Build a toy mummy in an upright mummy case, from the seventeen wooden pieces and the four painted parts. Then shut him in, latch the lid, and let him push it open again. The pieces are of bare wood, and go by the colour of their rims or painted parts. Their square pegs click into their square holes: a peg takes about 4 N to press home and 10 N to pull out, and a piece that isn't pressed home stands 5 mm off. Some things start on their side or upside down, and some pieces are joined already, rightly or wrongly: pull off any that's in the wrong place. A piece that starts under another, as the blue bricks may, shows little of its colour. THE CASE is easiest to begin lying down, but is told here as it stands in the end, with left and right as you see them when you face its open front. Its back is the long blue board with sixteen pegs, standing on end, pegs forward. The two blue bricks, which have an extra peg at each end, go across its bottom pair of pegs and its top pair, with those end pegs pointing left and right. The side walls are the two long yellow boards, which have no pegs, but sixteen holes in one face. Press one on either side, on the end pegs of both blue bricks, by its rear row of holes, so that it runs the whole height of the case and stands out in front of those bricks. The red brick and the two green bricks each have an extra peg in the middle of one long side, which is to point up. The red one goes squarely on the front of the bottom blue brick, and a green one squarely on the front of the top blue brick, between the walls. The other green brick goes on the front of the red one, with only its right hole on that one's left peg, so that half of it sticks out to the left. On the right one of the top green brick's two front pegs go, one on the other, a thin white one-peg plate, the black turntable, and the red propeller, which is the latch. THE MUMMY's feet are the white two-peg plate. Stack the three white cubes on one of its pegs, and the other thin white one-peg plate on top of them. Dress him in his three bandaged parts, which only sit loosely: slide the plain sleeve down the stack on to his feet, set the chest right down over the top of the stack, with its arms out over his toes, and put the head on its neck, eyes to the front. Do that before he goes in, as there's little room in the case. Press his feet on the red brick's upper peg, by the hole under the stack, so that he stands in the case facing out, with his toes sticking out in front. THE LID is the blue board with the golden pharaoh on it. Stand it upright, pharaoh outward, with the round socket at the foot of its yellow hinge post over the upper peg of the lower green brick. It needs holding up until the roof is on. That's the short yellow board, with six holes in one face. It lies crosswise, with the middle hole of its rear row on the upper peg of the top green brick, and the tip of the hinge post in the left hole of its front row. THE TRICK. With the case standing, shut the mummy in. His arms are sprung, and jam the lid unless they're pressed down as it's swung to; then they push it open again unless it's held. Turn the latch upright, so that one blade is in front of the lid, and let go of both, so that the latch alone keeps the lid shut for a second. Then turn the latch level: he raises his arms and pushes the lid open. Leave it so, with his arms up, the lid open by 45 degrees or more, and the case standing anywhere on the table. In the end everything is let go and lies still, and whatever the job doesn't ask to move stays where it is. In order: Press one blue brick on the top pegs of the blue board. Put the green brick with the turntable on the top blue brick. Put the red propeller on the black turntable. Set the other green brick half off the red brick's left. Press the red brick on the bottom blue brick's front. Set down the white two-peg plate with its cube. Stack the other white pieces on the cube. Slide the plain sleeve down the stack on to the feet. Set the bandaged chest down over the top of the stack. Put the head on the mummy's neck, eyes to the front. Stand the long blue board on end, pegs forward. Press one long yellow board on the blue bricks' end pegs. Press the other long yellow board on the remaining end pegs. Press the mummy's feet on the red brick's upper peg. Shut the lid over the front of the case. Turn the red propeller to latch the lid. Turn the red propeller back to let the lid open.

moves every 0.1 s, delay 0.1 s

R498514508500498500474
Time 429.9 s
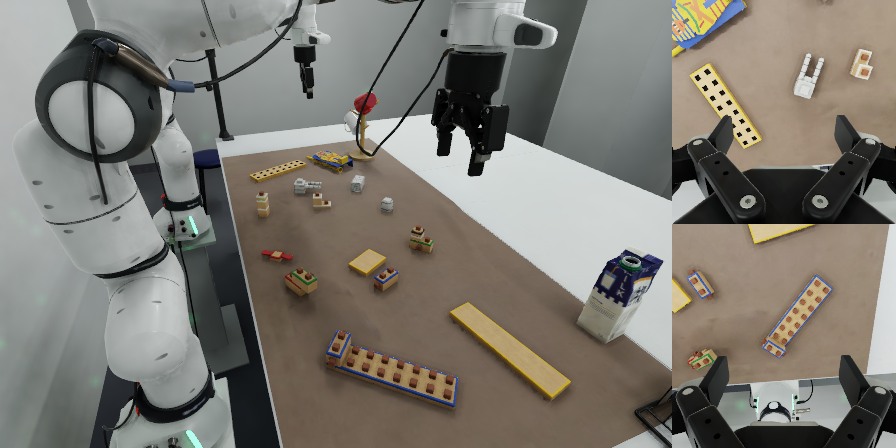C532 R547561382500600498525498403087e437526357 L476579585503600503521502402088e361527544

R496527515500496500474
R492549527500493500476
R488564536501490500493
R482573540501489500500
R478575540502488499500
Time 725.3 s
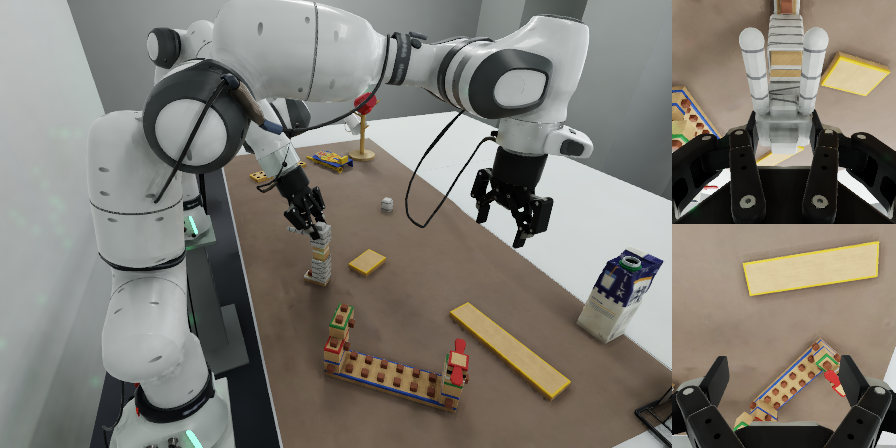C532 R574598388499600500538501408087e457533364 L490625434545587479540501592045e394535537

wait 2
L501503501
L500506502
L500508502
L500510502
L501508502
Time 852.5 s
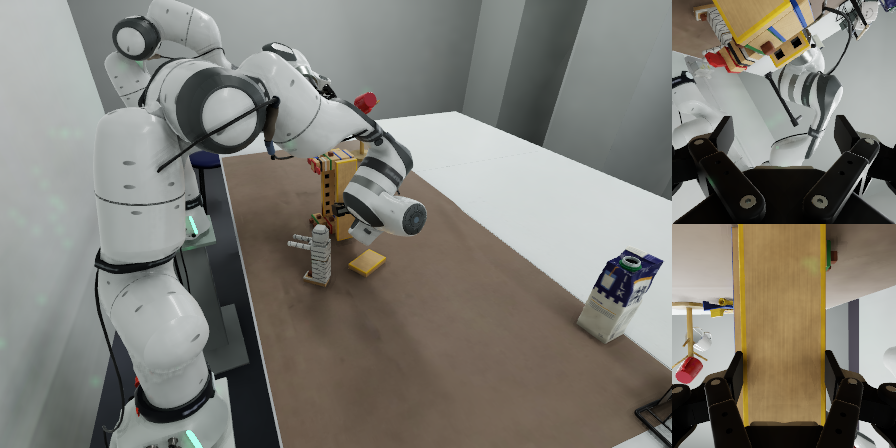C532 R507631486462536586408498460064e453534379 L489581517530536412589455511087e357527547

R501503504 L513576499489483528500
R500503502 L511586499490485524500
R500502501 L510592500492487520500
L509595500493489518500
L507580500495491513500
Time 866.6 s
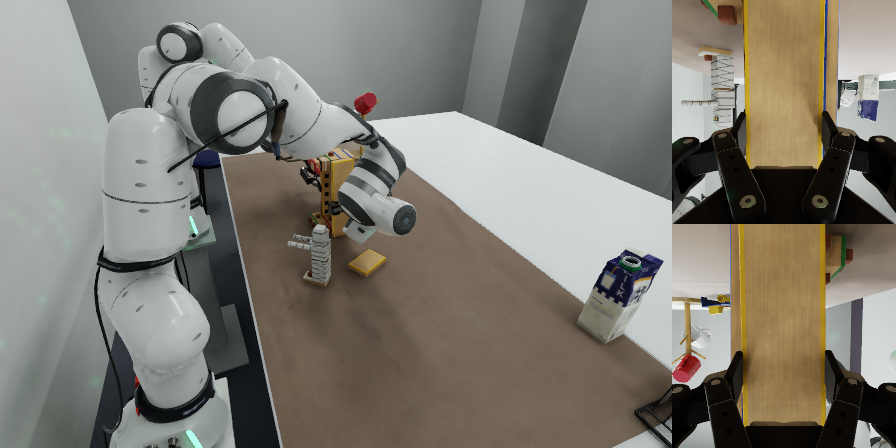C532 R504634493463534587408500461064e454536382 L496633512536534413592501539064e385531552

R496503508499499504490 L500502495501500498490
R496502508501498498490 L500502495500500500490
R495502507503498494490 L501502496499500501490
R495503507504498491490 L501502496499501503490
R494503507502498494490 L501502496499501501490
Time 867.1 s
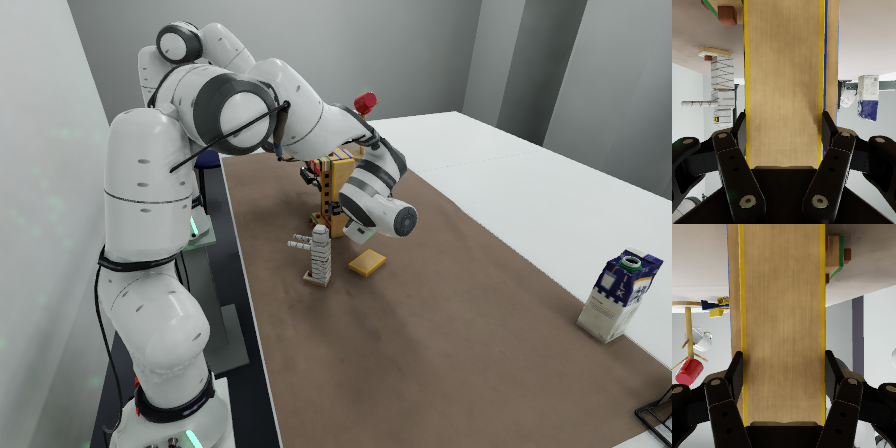C532 R504635493462533587408497461064e455536383 L496633512536535413592501539064e384531552

R495503505500499499490 L502502497500500499490
R495503503498499503490 L503502498501500498490
R493503502497499506490 L503502498502500496490
R492503502498499502490 L503502499501500498490
R491503501500499499490 L504502499500500499490
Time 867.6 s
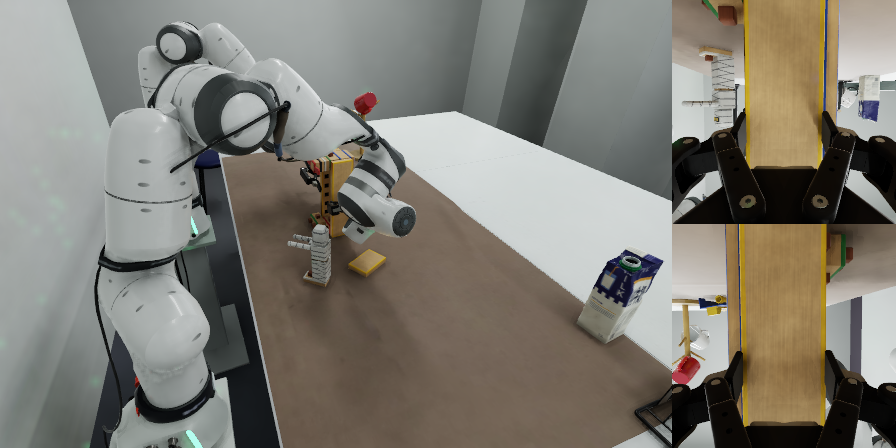C532 R503635494462533587408498461064e455536383 L496633511536535413592501539064e384531552

R493503502501499496490 L503502498499500501490
R495503503503499493490 L502502498499500503490
R497503504501499496490 L502502498499500501490
R499503505500499499490 L501502497500500499490
R500503505498499503490 L500502497501500498490
R502503506497499506490 L500502497502500496490
R504503507498499502490 L499502496501500498490
R506503507500499499490 L498502496500500499490
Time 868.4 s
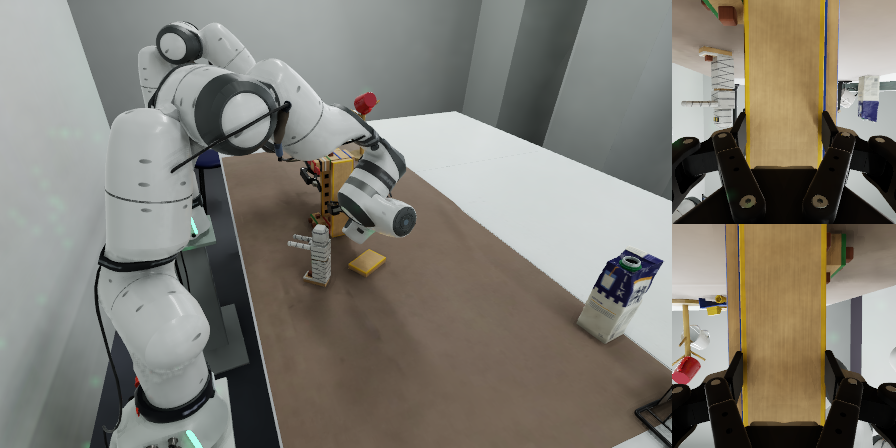C532 R503634494462532587408498460064e455536383 L496633511536535414592502539064e384531552

R504503506501499495490 L498502495499501501490
R502503505502499492490 L499502495499501502490
R500503504501499495490 L500502496499501500490
R498503503499499498490 L500502496500501499490
R498503503 L500502496
R498503503 L500502496
R498503503 L500502496
R498503503 L500502496
R498503503 L500502496
R498503503 L500502496
R498503503 L500502496
R498503503 L500502496
R495500508 L501501493
R491497512 L501501490
R488496517500499499490 L502499484499502499490
R484495521500498499490 L503498479499503499490
R483494522 L503498476498503499490
R483493523501498500490 L504497475498503499490
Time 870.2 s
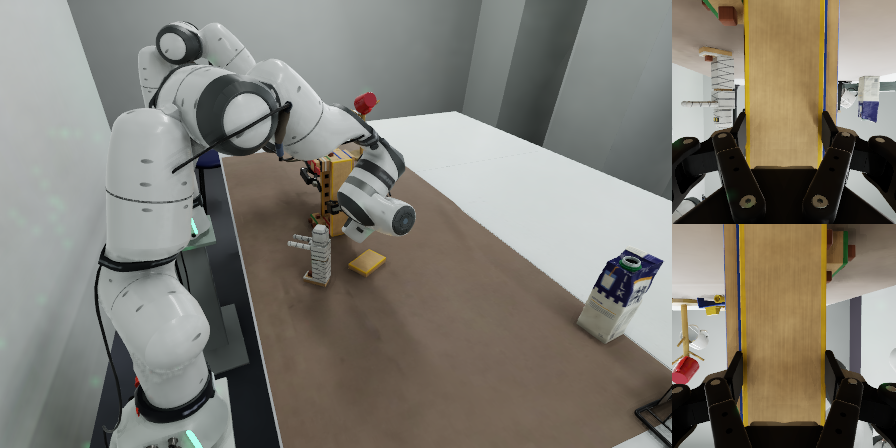C532 R503635495462533586408498460064e455537383 L496633511536535414592502539064e384531552

R483493522 L504497475498503499490
R483493522 L504497475498503499490
R483493522 L504497475498503499490
R483493522 L504497475498503499490
R483493522 L504497475498503499490
R483493522 L504497475498503499490
R483493522 L504497475498503499490
R483493522 L504497475498503499490
R483493522 L504497475498503499490
R483493522 L504497475498503499490
R493497509500499499490 L502501491499501499490
R503500495499501498490 L499504507501499499490
R503500496 L499504506
R503500496 L499504506
R503500496 L499504506
R503500496 L499504506
R503500496 L499504506
R503500496 L499504506
R503500496 L499504506
R502500496 L499504506
R503500496 L499504506
R503500495 L499503505
R503500494 L500503504
R503500494 L500503504
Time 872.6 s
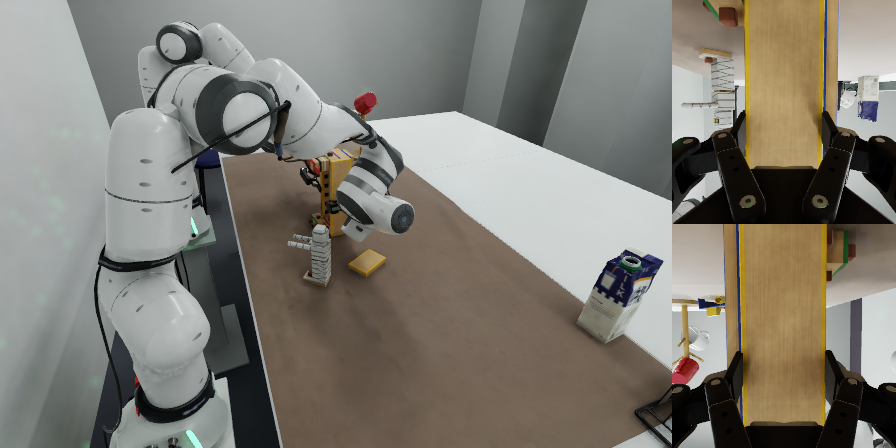C532 R502635496462534586408499460064e454537383 L496634512536535414592501539064e384531552

R503500494 L500503504
R503500494500500500516 L500503504500500500523
R503500494500500500516 L500503504500500500523
R503500494500500500516 L500503504500500500523
R501499495500500500510 L500502503500500500516
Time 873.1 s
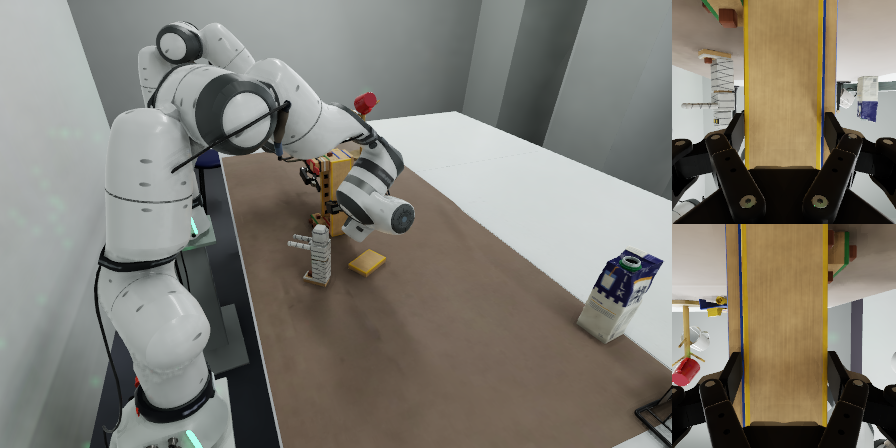C532 R504635495463534587408499461074e454536383 L496634513537535414592501540077e384531552

R496500497 L500500498
R491501500 L501499494
R491502500 L501499494
R492501501 L501499494
R494500502 L501499495
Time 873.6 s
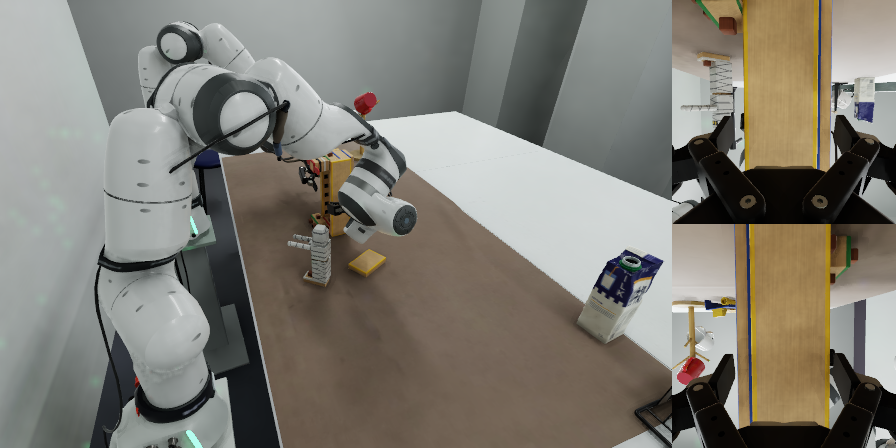C532 R504635493464534587408499462079e454536382 L495635513537535414592500540087e384531552

R496500502 L502499497
R498500502 L502499499
L502499500
R505494489 L496492512
R511488477 L489485524
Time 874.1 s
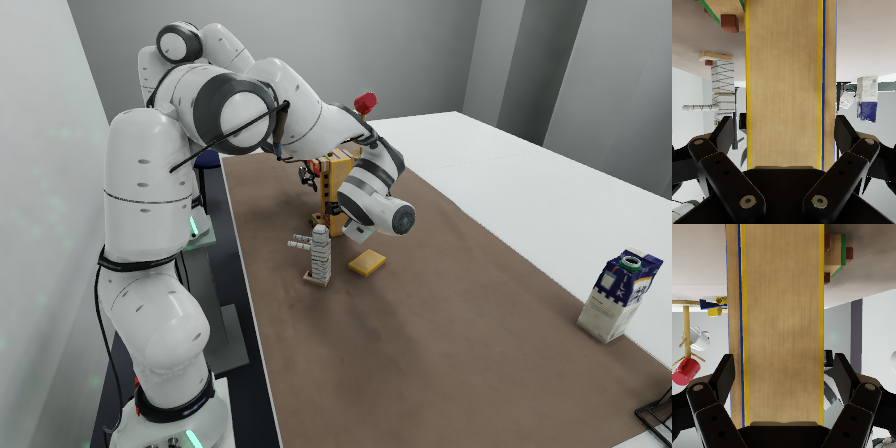C532 R503635494462534586408499460079e453535381 L495634513537535414592500540087e383530552

R513479464501499491500 L483479548505502498500
R515472455502499483500 L479474569512504495500
R506471462503498474500 L482474578520507492500
R497473472502497468500 L488475577525510489500
R490480481501496465500 L493479573529514488500
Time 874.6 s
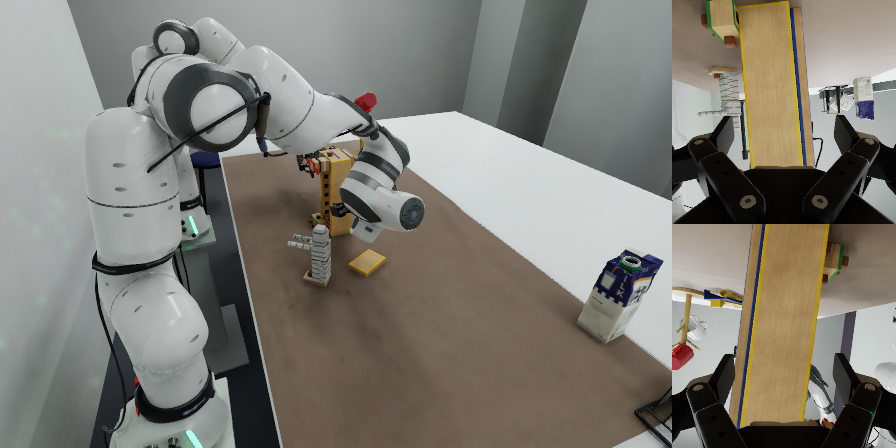C532 R507627482467540586412521457079e447531374 L491628536535546419594487533087e378529554

R487486486500495464500 L496483570530516487500
R486491488499494464500 L498486570530518487500
R488494488498493464500 L499488572530519488500
R489495487497492464500 L499489574530521489500
R490495487496491464500 L499489574529522491500
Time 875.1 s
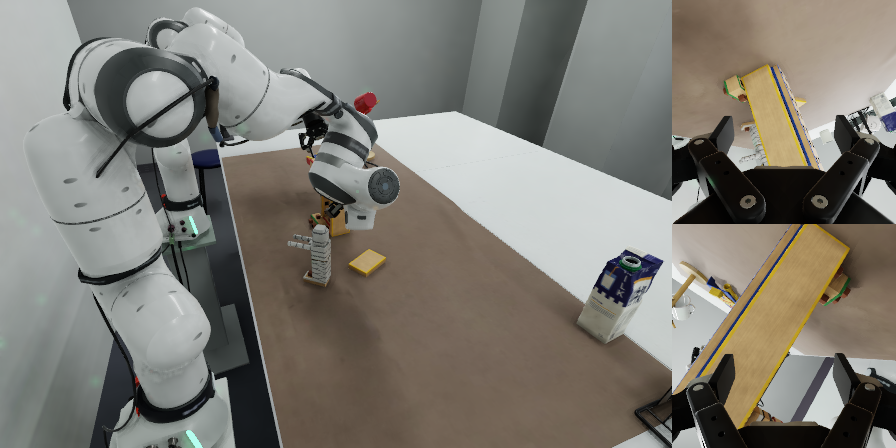C532 R502623479480552583433555450079e436527365 L491621560529568433594465505087e374528555

R490495487495490464500 L500489575528524492500
R490494488494490465500 L501491576528525494500
R490494488494489465500 L503493577527527496500
R490494488493488466500 L504495577526528498500
R490495488492487467500 L505495578525528500500
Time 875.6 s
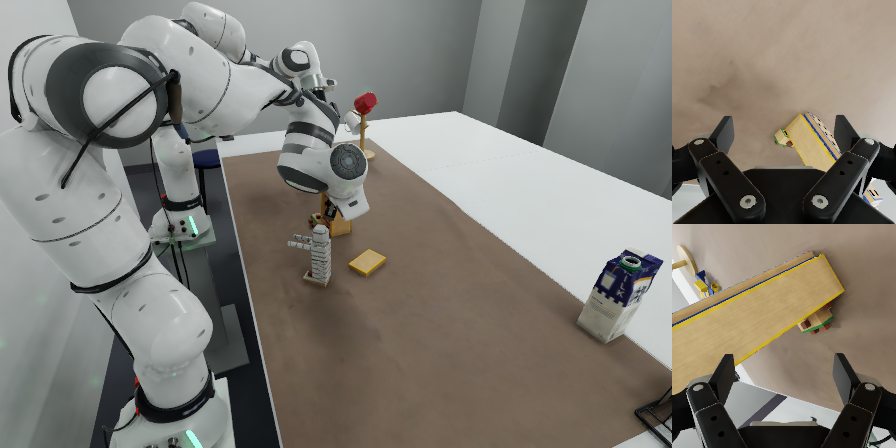C532 R498622474497564577477574437079e425525357 L490614590520588458583462459087e377529558

R490496488491487467500 L505495579525529501500
R490496488490487468500 L504494580524529503500
R489496488489486468500 L504493580524530504500
R489496488488485469500 L503492580523530506500
R489495488488485470500 L503491580522530507500
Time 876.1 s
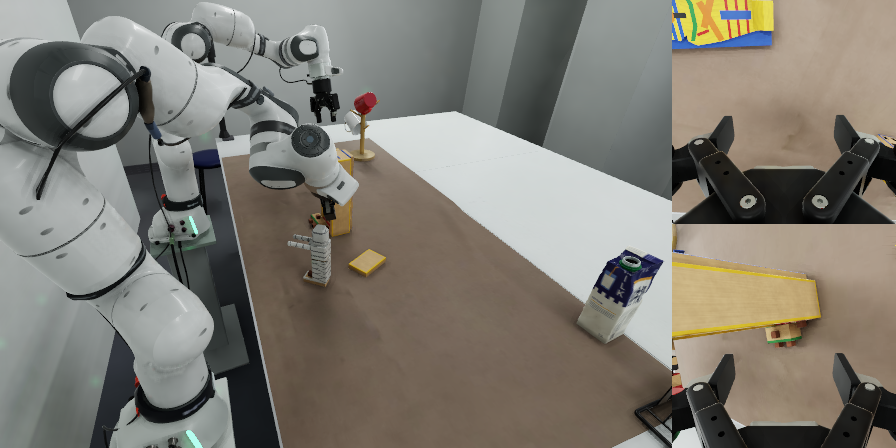C532 R494622471511573568517566427079e418526353 L491610615510598481563479425087e384532563

R490495488487485471500 L503493568518526507500
R492496487486485471500 L503496557514521507500
R493496486484485472500 L502500537509513506500
R494496485484486473500 L501502523505507505500
R494495485483486475500 L499503514503504504500
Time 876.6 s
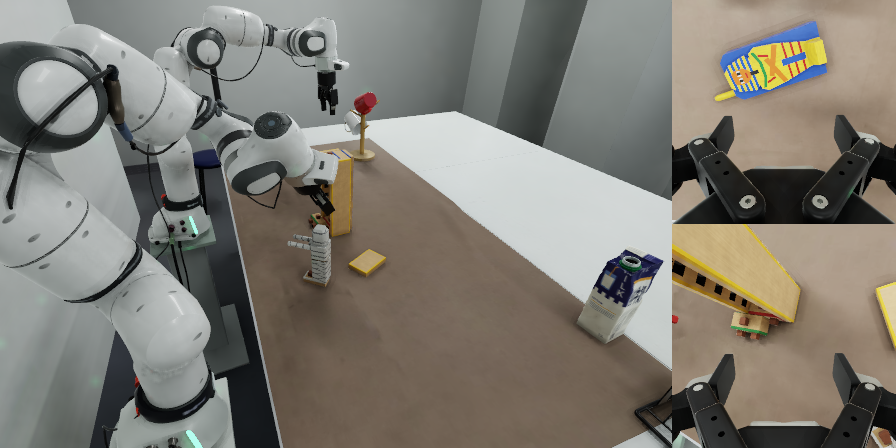C532 R489622467526579556561532427079e408527351 L493607634503600500541499409087e391536568

R494494485483486475500 L498503511502502503500
R494494486481486476500 L497503509501502503500
R493495486480486477500 L497504509501502503500
R493494485479486478500 L498504508
R493493486479486478500 L499503506
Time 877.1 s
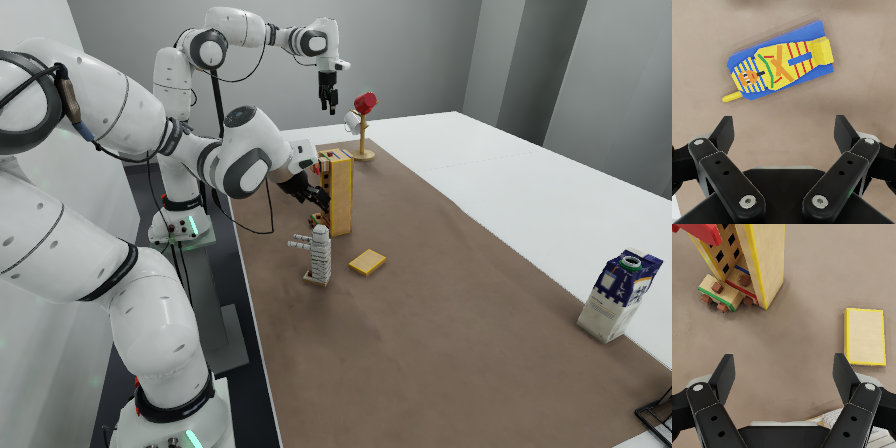C532 R485623464538581544580495440079e396531351 L493607636501600501539500408087e393537569

R494492486478485479500 L500502503
R495492486477484479500
R495492487475484480500
R495492488475484481500
R495491491474484482500
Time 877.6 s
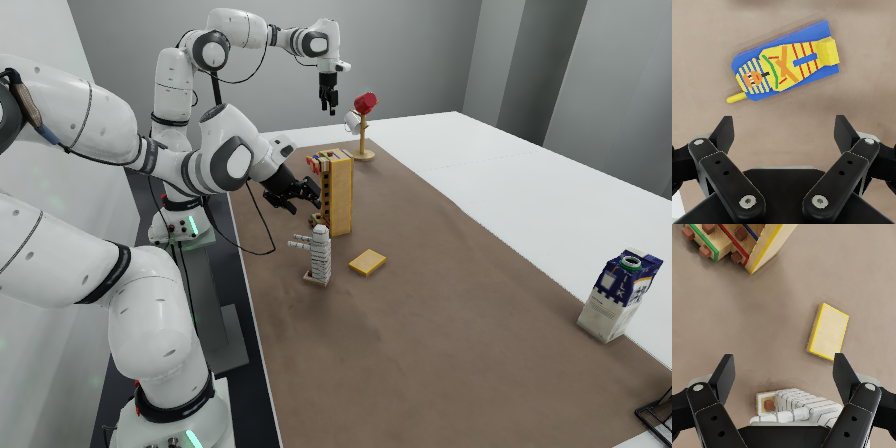C532 R481624458551582528585458468079e384536351 L493608637499600501539501408087e394538569

R494489493474483483500
R494488496473483484500
R493488498472483485500
R493489499471483487500
R492490500471483488500
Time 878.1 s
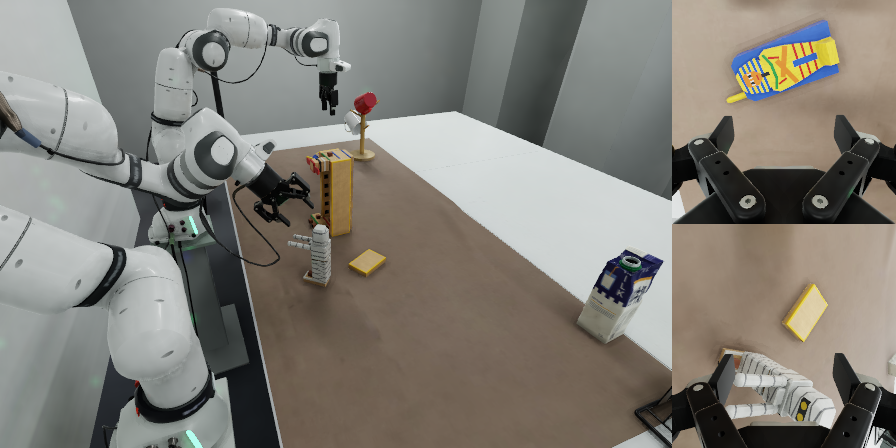C532 R477625452562578510577437508079e378540350 L493608637499600501539501408087e394538569

R492491501471484490500
R491493502470484491500
R490495503469484493500
R489498504469484495500
R488503506468485498500
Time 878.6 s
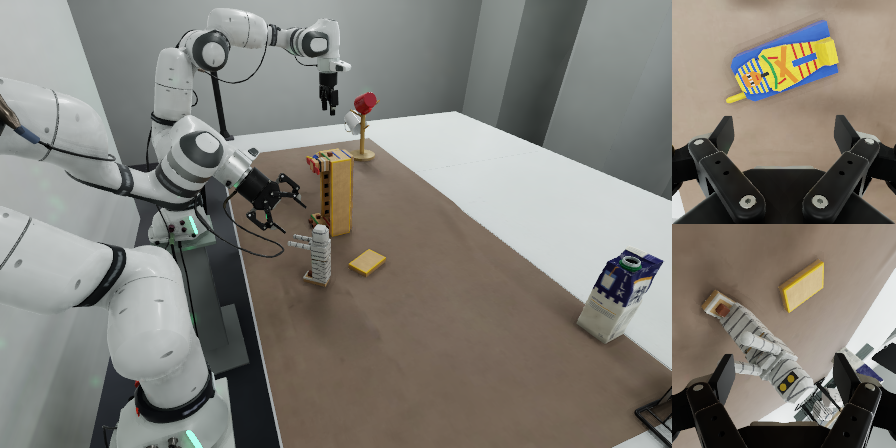C532 R474625447572569493562440550079e376541351 L493608637500600501539501408087e394538569

R487507507468486500500
R487512508467487502500
R486516509467487503500
R486523510467488505500
R485529510467489507500
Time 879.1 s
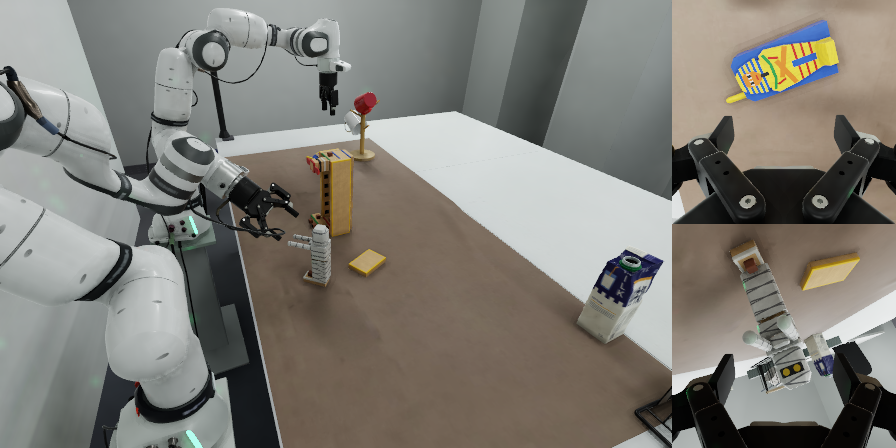C532 R471628442579557477547468582079e379539357 L493608637500600501539501408087e394538569

R486528511473491507500
R487524513479494508500
R490514515488496507500
R492506516495498506500
R494500517499499505500
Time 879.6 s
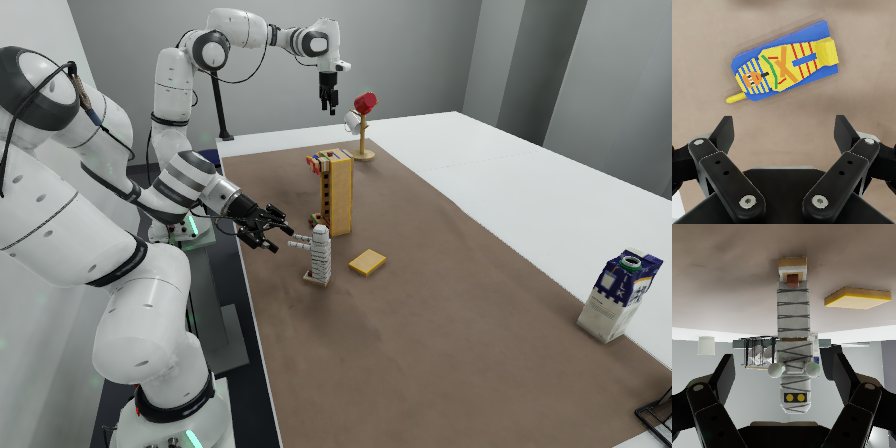C532 R468637441580549466540499592079e387536368 L493607637500600501539501408087e394538569

R494498516501499504500
R494497516501499504500
R494498515502499504500
R495499513502500504500
R497500508501501503500
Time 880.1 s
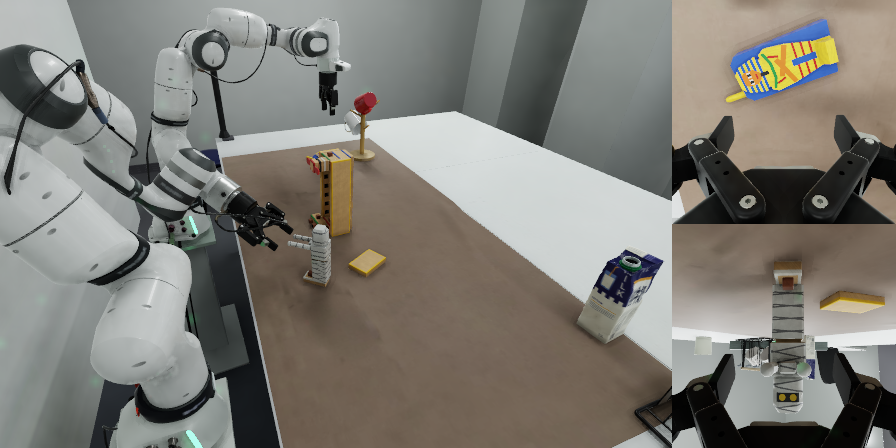C532 R467637443579551467539500592079e389535370 L492608637499600501539501408087e394538569

R498501504
R499502501
hold
hold
hold
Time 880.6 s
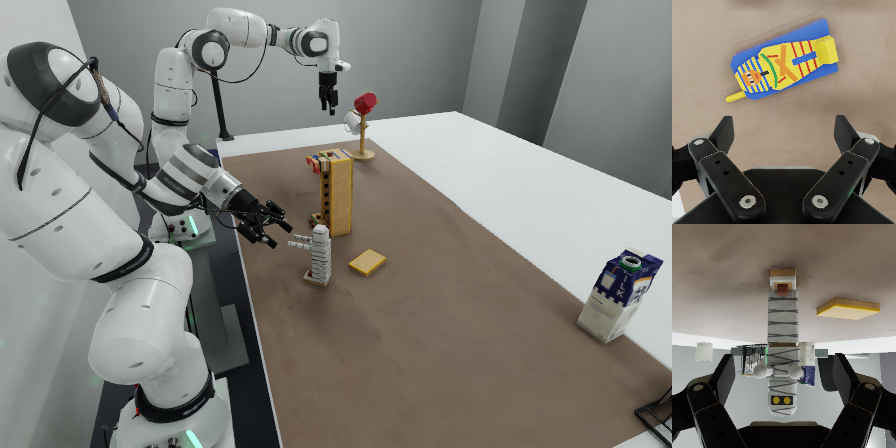C532 R467637445577554466540501592079e393534371 L492608637499600501539501408087e394537569

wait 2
R501499499
R501498499
R501498499
R501499499
R501499499
R501499499
R501499499
R501499499
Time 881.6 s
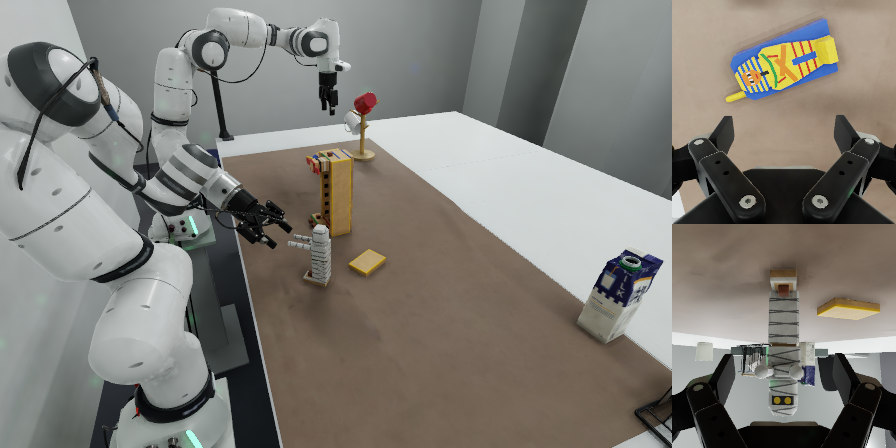C532 R467637445577553466540501592079e393534371 L492608637499600501539501408087e394537569

hold
hold
hold
hold
hold
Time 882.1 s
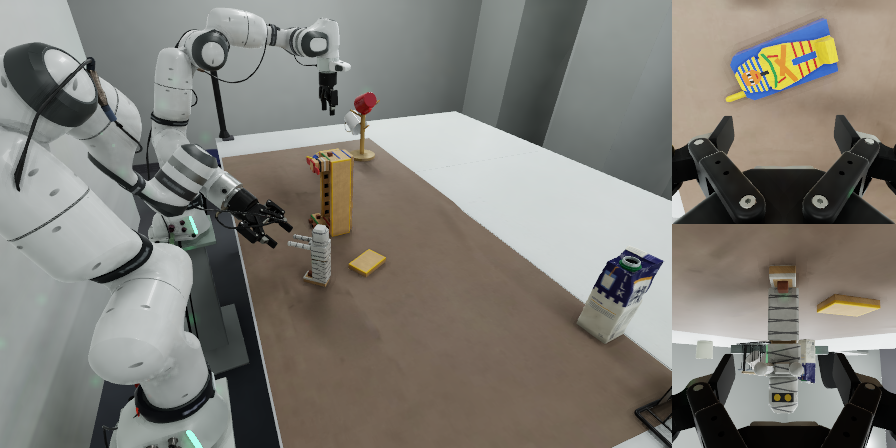C532 R467637445578552466540500592079e392534371 L492608637499600501539501408087e394537569

hold
hold
hold
R507513496500498501478
R515524490501496500478
R520530487500495500480
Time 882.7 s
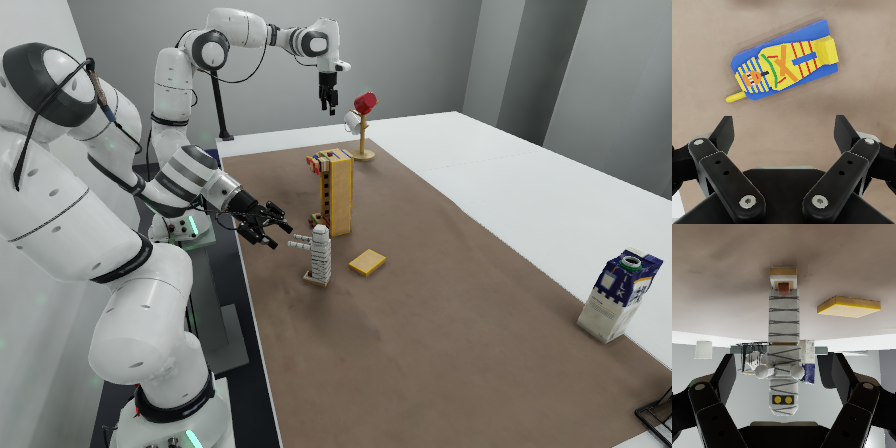C532 R468639444579553468538500592061e392534372 L492608637500600501539501408087e394537569

R525535486500497500500
R527535489
R527533492
R520524496
R517519499
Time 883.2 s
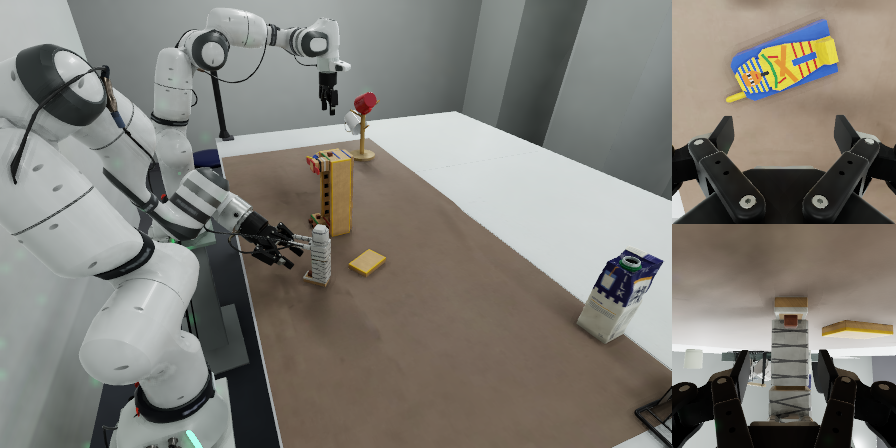C532 R476652438579553469536501593057e392535376 L493608637500600501539501408087e394537569

R514516501
R513514502
R513513502
R512510502
R511509503
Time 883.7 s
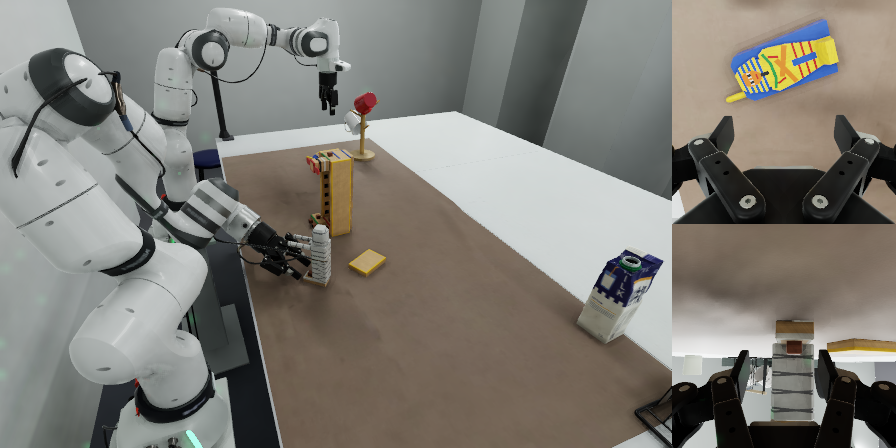C532 R480657436579553469536501593057e392537382 L493608637500600501539501408087e394537569

R509508504
R509508504
R508507505
R507506505
R506504506
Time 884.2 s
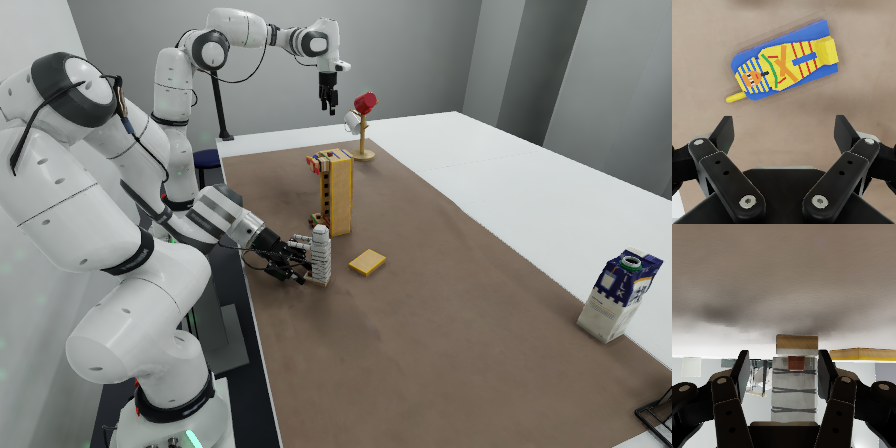C532 R482660435579552468536501593057e390539385 L493608637500600501539501408087e394537569

R504502507
R503501507
R503500508
R502500508
R502500508
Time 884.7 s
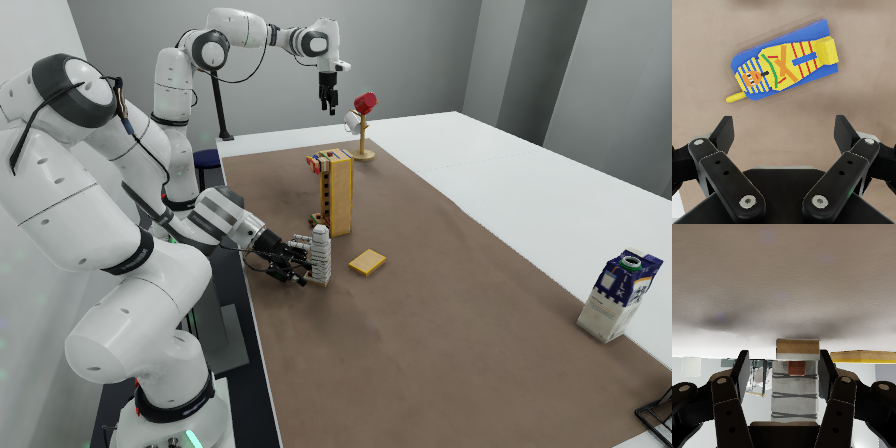C532 R483661435579552469536501593057e390540386 L493608637500600501539501408087e394537569

R502500507
R502499506
R501498505
R500498505
R499498503
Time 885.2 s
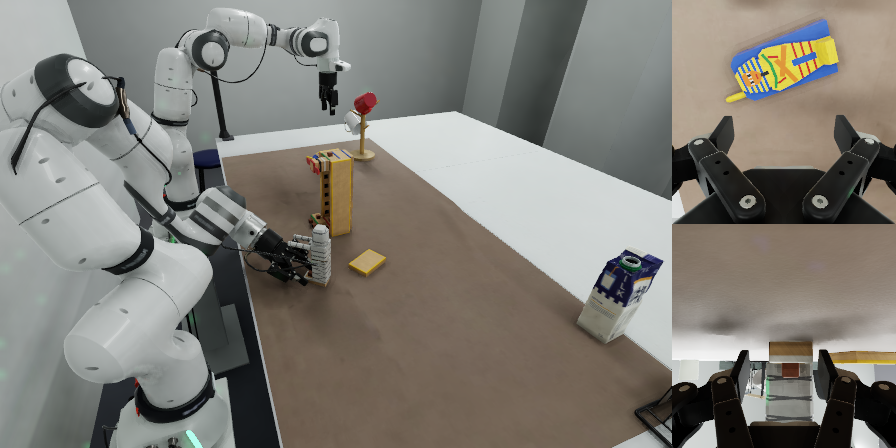C532 R483661436579553470536500593057e390540386 L493608637500600501539501408087e394537569

hold
hold
hold
hold
R500499499500500500460
R500499499500500500460
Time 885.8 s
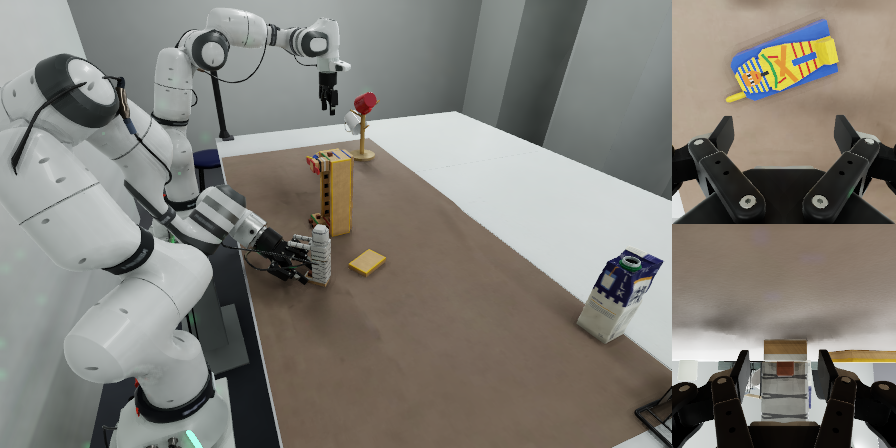C532 R483661437580553470536499593056e390540386 L493608637500600501539501408087e394537569

R500499499500500500460
R500500499500500500461
R500500499500500500469
R500500499500500500469
R500500499500500500469
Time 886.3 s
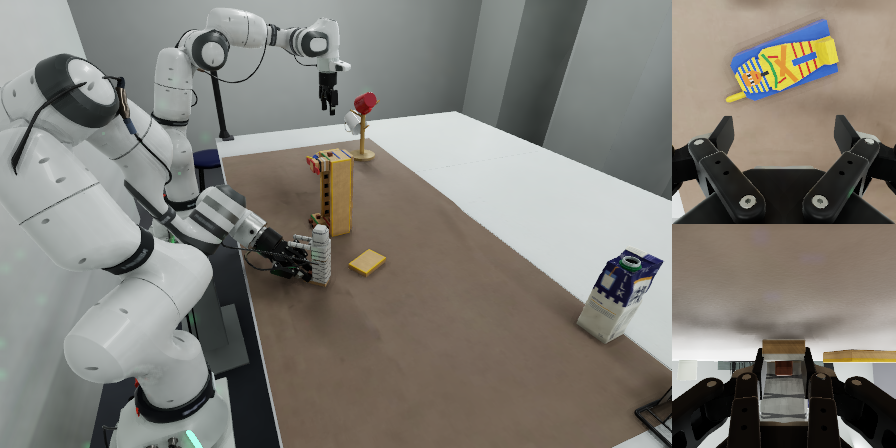C532 R483661437580552470535499594031e390539385 L493608637500600501539501408087e394537569

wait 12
R499488499
R499477499
R492473511500495502490
R484476523499489504490
R476487535498483506490
R474494541497480506490
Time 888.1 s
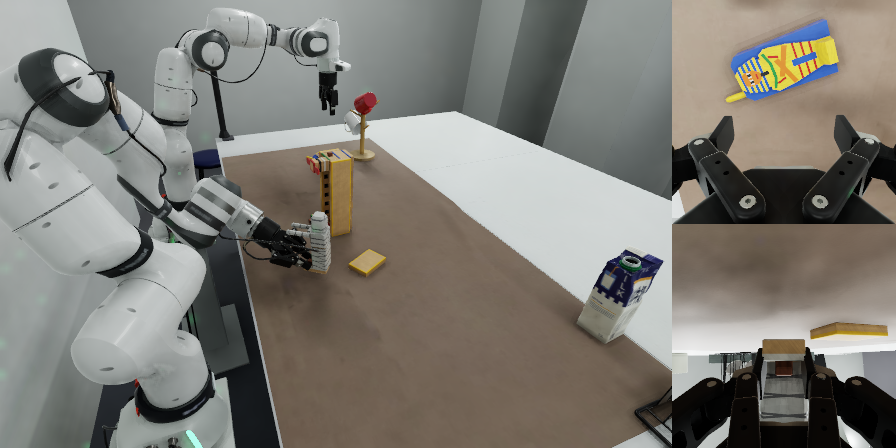C532 R482652441583551476530497595031e391537380 L493608637500600501539501408087e394537569

R474498546497478506490
R475499551498477505490
R475497553498477504490
R475496555498477503490
R475495556498477501490
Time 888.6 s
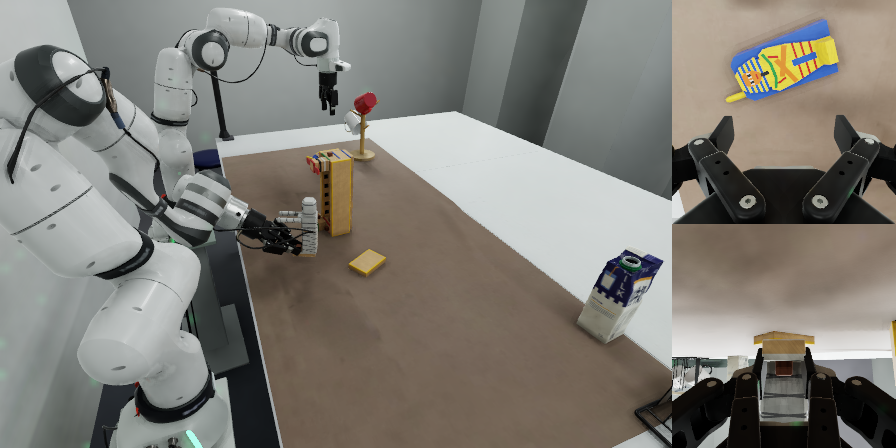C532 R473652459584555501500498600031e392535376 L493608637500600501539501408087e394537569

R474495557498476500490
R475495557498476499490
R477495557498477498490
R489495557499479496490
R500496557499481495490
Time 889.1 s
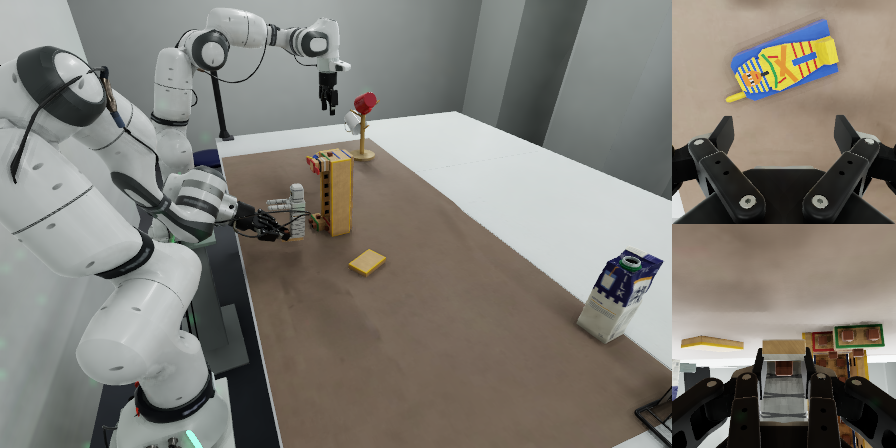C532 R462651477579556525471498596031e390537378 L493608637500600501539501408087e394537569

R514497546499487495490
R523499536500492495490
R519499525500496495490
R511498519500498496490
R503498516501498497490
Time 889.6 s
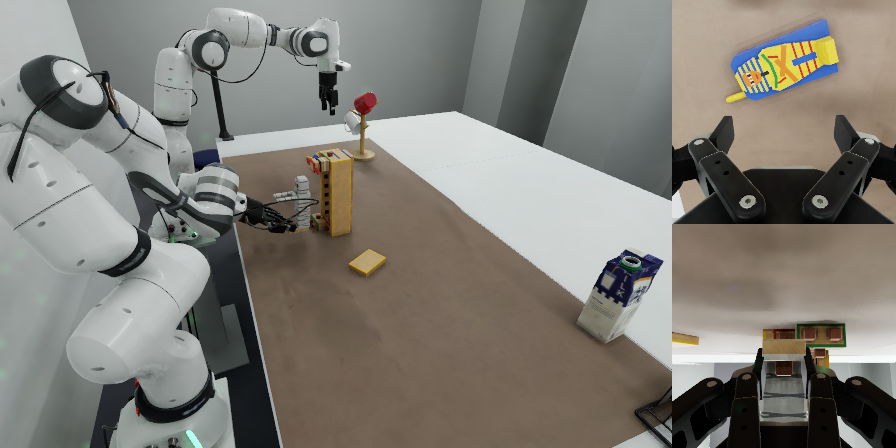C532 R467652485577555532462500593031e387541385 L493608637500600501539501408087e394537569

R499497515501498498490
R500497514
R501496514
R502497512
R502498508
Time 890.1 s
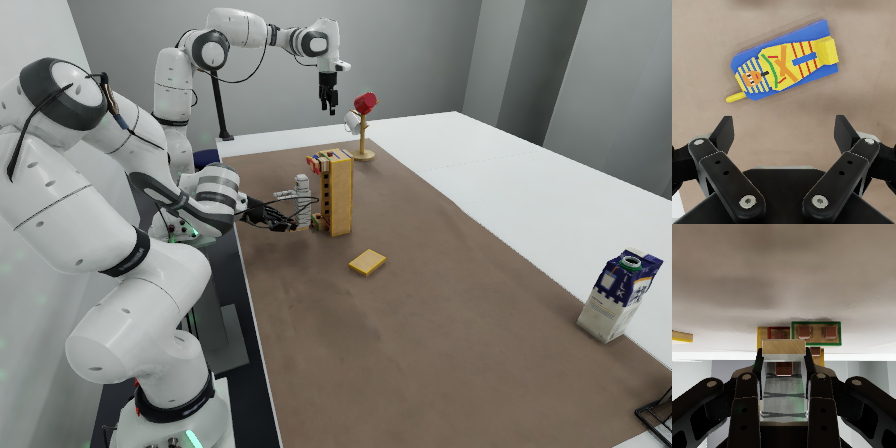C532 R467651488578554533461500592031e386542386 L493608637500600501539501408087e394537569

R502500504
hold
hold
hold
hold
